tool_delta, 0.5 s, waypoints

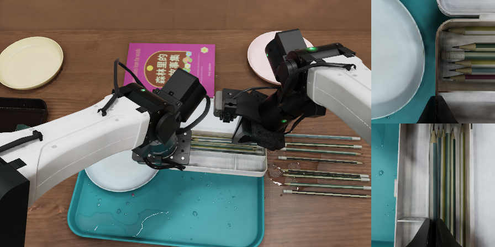R 79 600 326, -50 87 -1, 7 6 100, 6. L -64 638 313, 0 97 23, 100 2 -9, 2. Camera 729, -3 85 52, 100 4 0

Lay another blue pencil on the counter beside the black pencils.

R494483476496501500496 L500500500500500500498
